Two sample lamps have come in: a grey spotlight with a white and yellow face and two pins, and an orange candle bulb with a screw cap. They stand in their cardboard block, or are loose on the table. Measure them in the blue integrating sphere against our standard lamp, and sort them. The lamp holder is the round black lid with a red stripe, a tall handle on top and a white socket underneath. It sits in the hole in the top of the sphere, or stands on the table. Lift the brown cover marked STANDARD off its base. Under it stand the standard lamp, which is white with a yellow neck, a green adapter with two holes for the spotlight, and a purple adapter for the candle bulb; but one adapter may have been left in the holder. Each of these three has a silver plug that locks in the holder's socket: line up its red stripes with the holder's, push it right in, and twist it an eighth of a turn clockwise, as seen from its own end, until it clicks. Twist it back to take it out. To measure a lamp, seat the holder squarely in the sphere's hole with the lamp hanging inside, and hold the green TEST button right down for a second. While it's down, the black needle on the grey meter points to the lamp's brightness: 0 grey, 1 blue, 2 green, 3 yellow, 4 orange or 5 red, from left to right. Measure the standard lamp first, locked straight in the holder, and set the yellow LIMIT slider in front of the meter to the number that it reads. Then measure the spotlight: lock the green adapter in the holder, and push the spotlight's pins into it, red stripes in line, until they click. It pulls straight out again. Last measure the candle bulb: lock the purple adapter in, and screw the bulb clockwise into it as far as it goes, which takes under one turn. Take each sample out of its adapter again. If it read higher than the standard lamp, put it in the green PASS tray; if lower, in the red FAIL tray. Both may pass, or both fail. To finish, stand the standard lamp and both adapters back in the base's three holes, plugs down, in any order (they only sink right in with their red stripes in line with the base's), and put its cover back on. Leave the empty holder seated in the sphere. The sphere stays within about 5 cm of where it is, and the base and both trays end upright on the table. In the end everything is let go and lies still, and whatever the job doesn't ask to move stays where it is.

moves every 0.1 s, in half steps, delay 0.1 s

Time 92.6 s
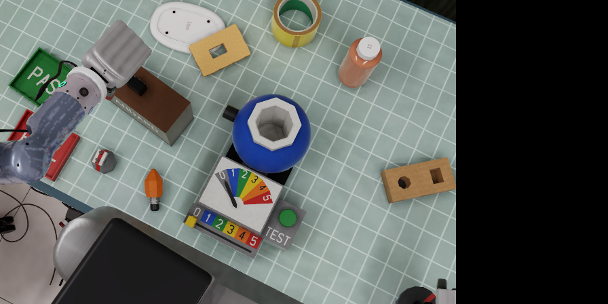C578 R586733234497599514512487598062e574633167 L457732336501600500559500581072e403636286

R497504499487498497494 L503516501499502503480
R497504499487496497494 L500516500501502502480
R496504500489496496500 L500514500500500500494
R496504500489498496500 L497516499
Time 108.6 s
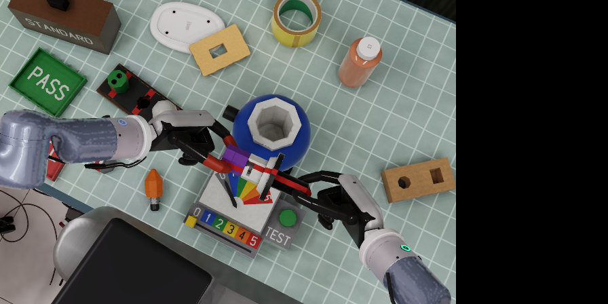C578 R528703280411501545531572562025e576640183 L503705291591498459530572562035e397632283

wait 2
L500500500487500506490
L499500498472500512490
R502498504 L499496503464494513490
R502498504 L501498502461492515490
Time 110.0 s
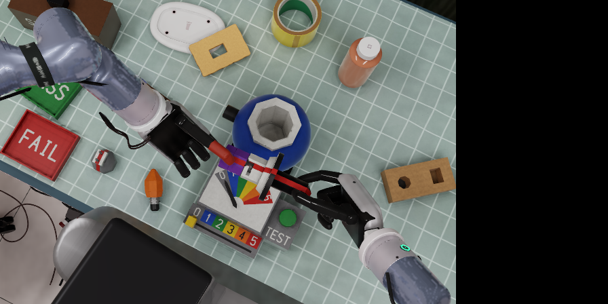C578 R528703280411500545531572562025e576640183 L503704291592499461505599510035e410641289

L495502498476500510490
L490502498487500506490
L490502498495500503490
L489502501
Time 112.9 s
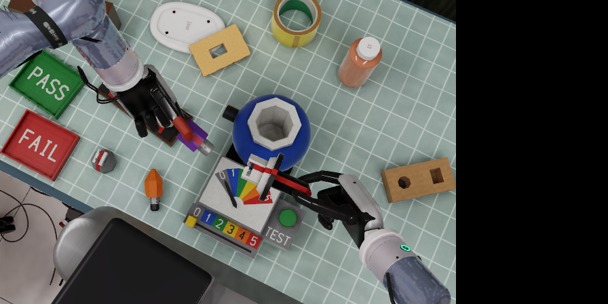C578 R528703280411501545532572562025e576640183 L485711303575525439496594533035e417640289

L480520523529522508490
L480520523529524508490
L480518523528526506490
L480518523528524506490
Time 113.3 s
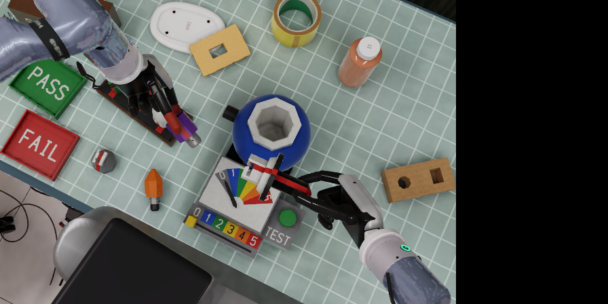C578 R528703280411501545532572562025e576640183 L481715308562542434498585552035e415638289

L478520524529524505490
L478520524530524507490
L478520522529524508490
L479518521528526506490
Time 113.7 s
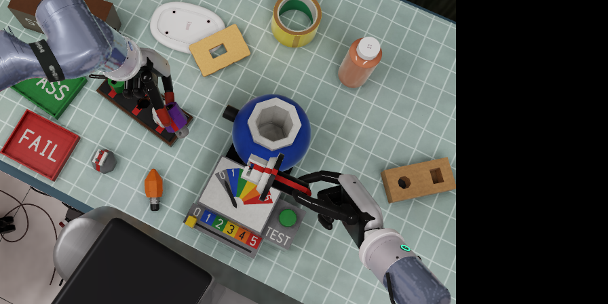C578 R528703280411501545532572562025e576640183 L477719313549558435505573569035e413635288

L478520522528524506490
L478520522528524506490
L478520522528526506490
L478520522528526506490
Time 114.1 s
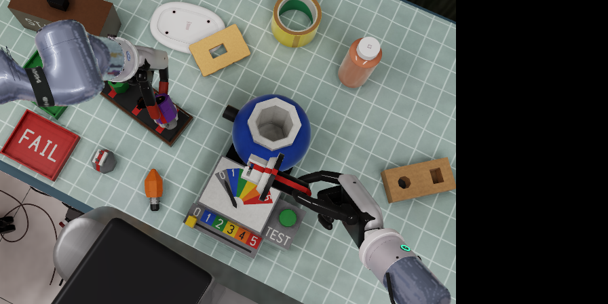C578 R528703280411501545532572562025e576640183 L472723319535573441515558580035e409634287

L479520521529524508490
L478520520529524508490
L478520520528526506490
L477522520526526507490
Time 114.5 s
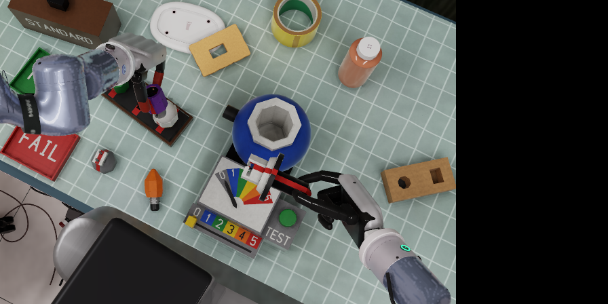C578 R528703280411501545532572562025e576640183 L469726324524584452525543587035e406633286

L476522519527526509490
L478522518529526508490
L478524515526526507490
L478524515526526507490
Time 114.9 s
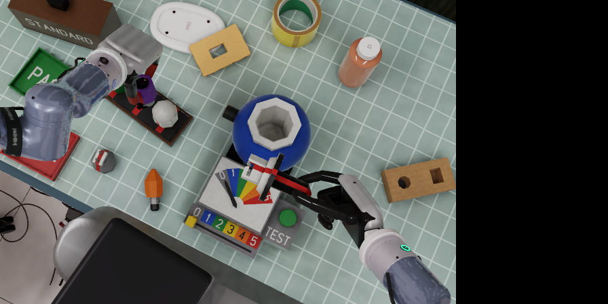C578 R528703280411501545532572562025e576640183 L464729329512594467539526588035e402636286

L478524518526526507490
L478530518526524507490
L479536517526524507490
L484556508519518506490
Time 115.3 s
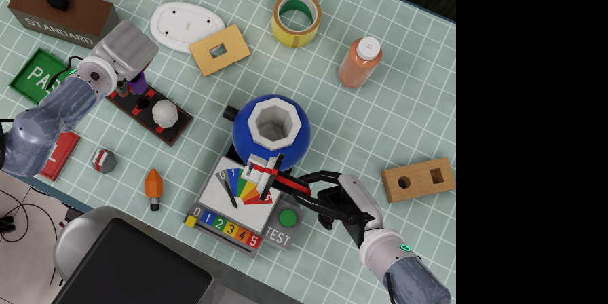C578 R528703280411501545532572562025e576640183 L459733335503599486553510584035e395645285

L490572503511512504490
L494572501508508503490
L496544497504506503490
L499536494
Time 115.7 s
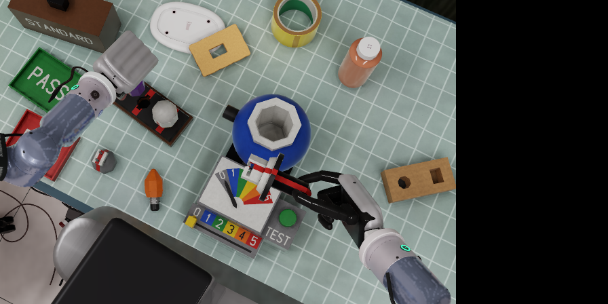C578 R528703280411501545532572562025e576640183 L457746336499600495560504580035e392658284

L501536497
L499540494
L502532495
L501526497
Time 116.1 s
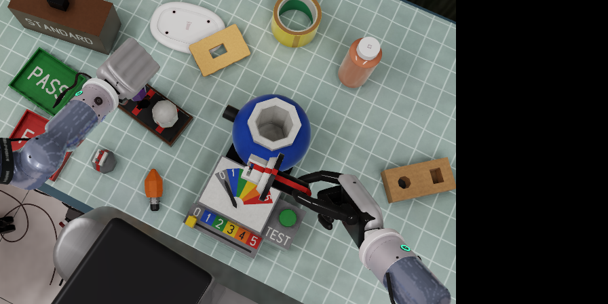C578 R528703280411501545532572562025e576640183 L457752337499600496561504580035e392664284

L500522496
L500520496
L502518495
L502518495
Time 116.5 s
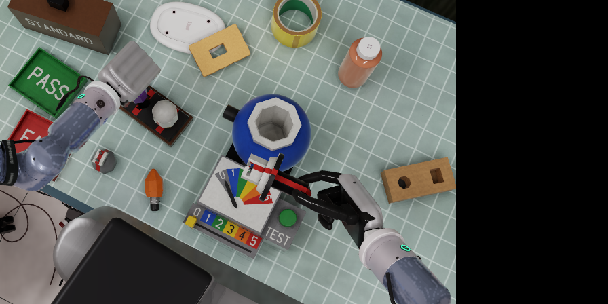C578 R528703280411501545532572562025e576640183 L457755337499600496561504579035e392667283

L502518495
L500514496
L500508496
L501504497
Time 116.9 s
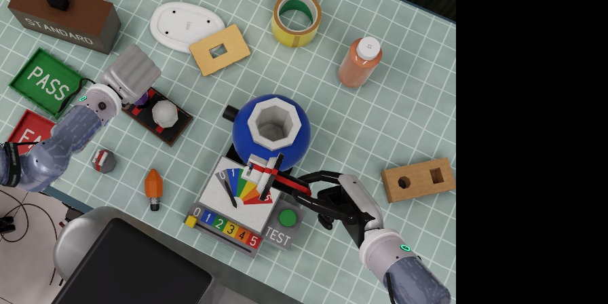C578 R528703280411501545532572562025e576640183 L457757337499600496561504579035e393668283

L503504496
L503504496
L503502496
hold
hold
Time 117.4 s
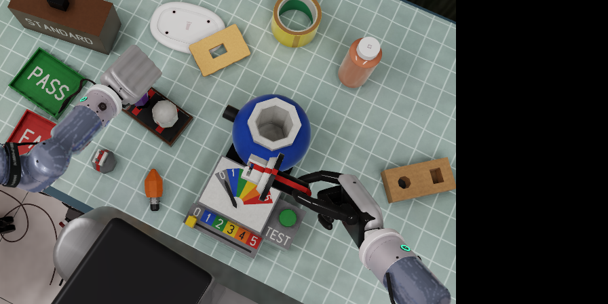C578 R528703280411501545532572562025e576640183 L457758336499600495561504579035e393669283

L502506499499500498490
L504512498498502496490
L502510499
L501508502499500498490
L502510504
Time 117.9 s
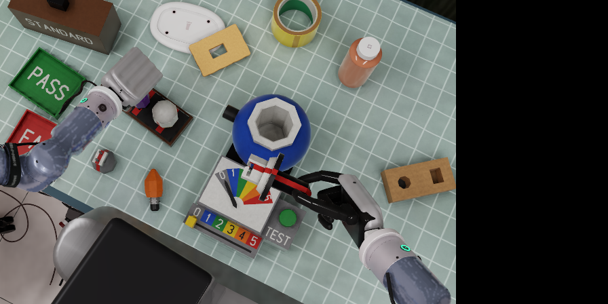C578 R528703280411501545532572562025e576640183 L458760336500600494561504579035e393670282

L501508502
L501508502
L501512502
L500510500
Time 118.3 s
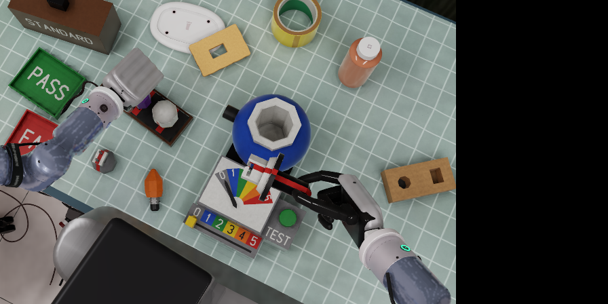C578 R528703280411501545532572562025e576640183 L458761336501600494561504579035e393672282

L499510498
L499512498
L499512498
L500512500
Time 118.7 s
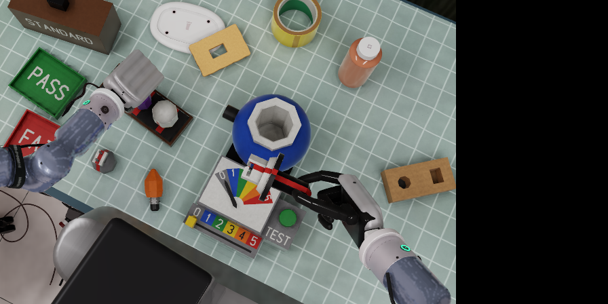C578 R528703280411501545532572562025e576640183 L458763336501600494561504579035e393673282

L500514500
L499510498
L499504498
hold
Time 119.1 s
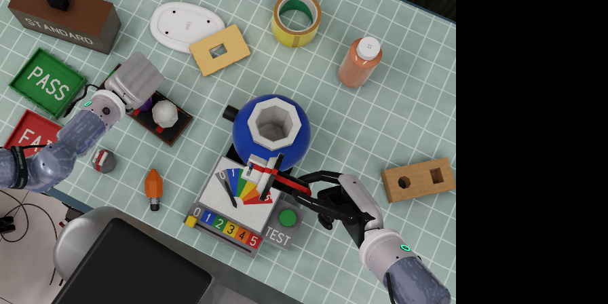C578 R528703280411501545532572562025e576640183 L458765336501600494561504579035e394675281

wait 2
L500502500497500499528
L500502500497500499528
L500500500500500500521
L499498503500500500506
